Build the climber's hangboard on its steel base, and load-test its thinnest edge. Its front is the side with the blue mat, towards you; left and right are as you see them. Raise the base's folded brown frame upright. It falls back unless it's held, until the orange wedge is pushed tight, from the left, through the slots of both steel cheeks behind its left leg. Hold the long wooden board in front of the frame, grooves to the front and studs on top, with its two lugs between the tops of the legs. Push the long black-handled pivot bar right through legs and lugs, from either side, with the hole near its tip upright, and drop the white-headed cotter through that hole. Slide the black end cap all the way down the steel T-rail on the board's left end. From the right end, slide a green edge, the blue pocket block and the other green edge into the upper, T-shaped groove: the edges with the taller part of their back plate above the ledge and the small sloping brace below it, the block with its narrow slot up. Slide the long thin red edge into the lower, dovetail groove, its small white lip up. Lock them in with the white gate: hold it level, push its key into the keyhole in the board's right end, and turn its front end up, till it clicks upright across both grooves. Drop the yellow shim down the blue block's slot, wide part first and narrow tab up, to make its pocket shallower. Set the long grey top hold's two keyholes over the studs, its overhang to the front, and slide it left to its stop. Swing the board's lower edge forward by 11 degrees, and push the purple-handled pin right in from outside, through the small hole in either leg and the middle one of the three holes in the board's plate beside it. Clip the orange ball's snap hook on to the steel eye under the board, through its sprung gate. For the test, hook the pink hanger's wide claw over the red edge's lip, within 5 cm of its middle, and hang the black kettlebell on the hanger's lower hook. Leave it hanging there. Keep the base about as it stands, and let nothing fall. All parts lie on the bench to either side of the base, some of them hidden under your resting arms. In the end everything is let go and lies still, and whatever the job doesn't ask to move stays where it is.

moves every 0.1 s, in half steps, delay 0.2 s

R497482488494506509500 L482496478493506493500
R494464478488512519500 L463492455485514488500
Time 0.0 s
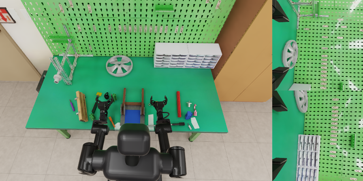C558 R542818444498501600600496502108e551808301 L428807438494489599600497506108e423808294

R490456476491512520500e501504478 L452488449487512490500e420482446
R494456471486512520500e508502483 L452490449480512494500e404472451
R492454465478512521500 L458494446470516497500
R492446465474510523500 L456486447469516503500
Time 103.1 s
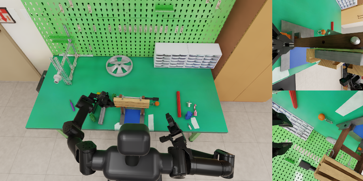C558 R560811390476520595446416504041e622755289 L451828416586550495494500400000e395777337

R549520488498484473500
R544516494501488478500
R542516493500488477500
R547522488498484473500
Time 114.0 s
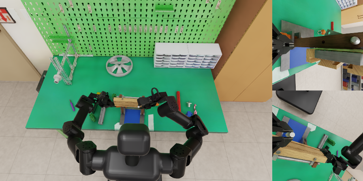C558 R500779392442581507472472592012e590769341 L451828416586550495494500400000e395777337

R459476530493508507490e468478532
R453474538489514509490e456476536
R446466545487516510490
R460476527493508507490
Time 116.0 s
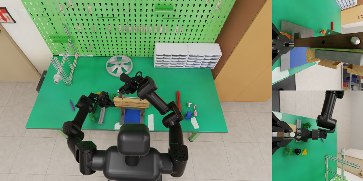C558 R462771417426567505505499600012e553759358 L451828416586550495494500400000e395777337

R493510504500502500490
R492512502
R495510503e506494501
R498504501e508492502
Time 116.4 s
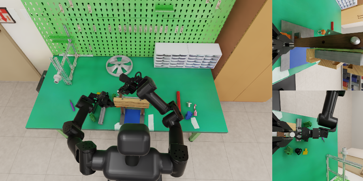C558 R461773418427568505506499600012e553759358 L451828416586550495494500400000e395777337

R506498506
R503496505
R502496503
R502498503
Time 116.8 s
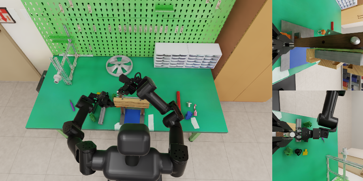C558 R460774417427568505506499600012e553759358 L451828416586550495494500400000e395777337

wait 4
R498506501
R498512501
R497510499
R499512498
R499512498
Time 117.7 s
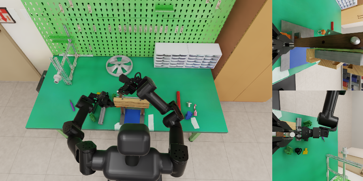C558 R460775418427568506506498600012e553759358 L451828416586550495494500400000e395777337

R499514498e514498501
R499514498e517494501
R504508502
R501504502
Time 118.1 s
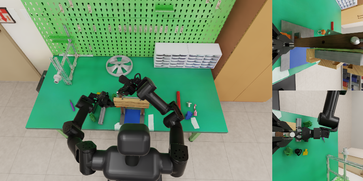C558 R460777418426568505506499600012e554759358 L451828416586550495494500400000e395777337

hold
hold
R501510502501502502490
R501518502
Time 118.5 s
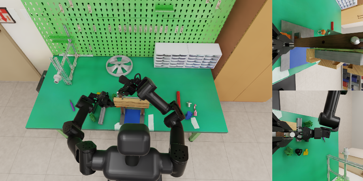C558 R460777418427568505506498600012e555759358 L451828416586550495494500400000e395777337

R503526501
R503526501
R503518501500500500514
R501508502500500500513e510496501
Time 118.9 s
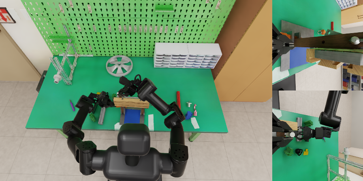C558 R460780418426567506506498600012e556760358 L451828416586550495494500400000e395777337

R501504502500500500510e508494502
hold
hold
hold
